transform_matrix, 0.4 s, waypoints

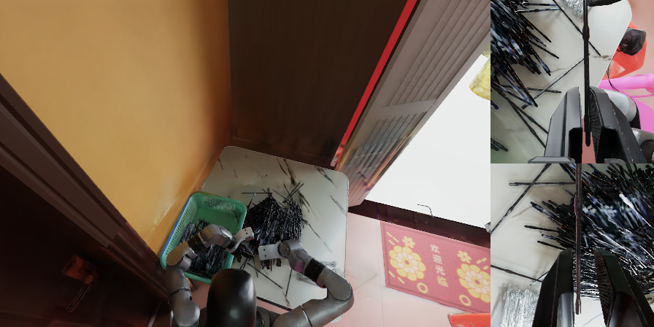R 265 -136 166, 28 26 -92, 93 18 33, 14. L 248 -53 162, -19 -71 -68, -85 -23 48, 5. Camera -56 -18 1102, 64 0 -77, 2 -100 1
right matrix: -0.250 0.927 0.278 0.265 0.948 0.176 0.264 -0.136 0.196 0.330 -0.923 0.166; gripper: 0.014
left matrix: 0.500 -0.846 -0.186 0.248 -0.661 -0.235 -0.713 -0.053 0.559 0.479 -0.677 0.162; gripper: 0.005

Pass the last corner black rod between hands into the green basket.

right matrix: -0.251 0.928 0.274 0.263 0.948 0.178 0.264 -0.144 0.197 0.326 -0.925 0.171; gripper: 0.016
left matrix: 0.501 -0.852 -0.152 0.250 -0.657 -0.260 -0.707 -0.040 0.563 0.455 -0.690 0.161; gripper: 0.000
